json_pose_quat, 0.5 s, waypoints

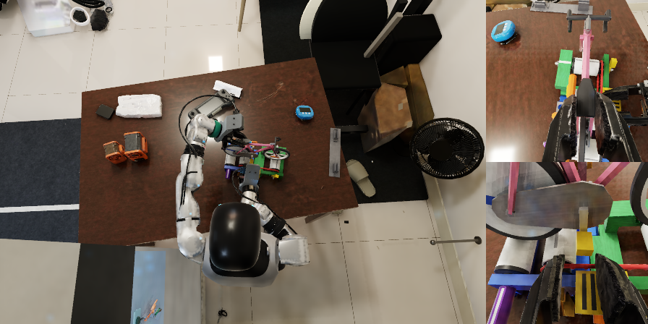R 308 -23 73, 92 -2 -39, -10 -98 -18, 28. L 366 0 199, -9 -81 -58, -99 11 0, 18. Camera 1 -12 1078, 31 2 -95, 1 -100 -1
{"right": {"position": [0.308, -0.023, 0.073], "rotation": [0.048, -0.827, 0.093, -0.552], "gripper": 0.028}, "left": {"position": [0.366, 0.000, 0.199], "rotation": [0.341, 0.594, -0.661, 0.305], "gripper": 0.018}}

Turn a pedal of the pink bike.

{"right": {"position": [0.292, -0.030, 0.087], "rotation": [0.036, -0.825, 0.102, -0.555]}, "left": {"position": [0.365, -0.002, 0.196], "rotation": [0.342, 0.594, -0.662, 0.304], "gripper": 0.000}}
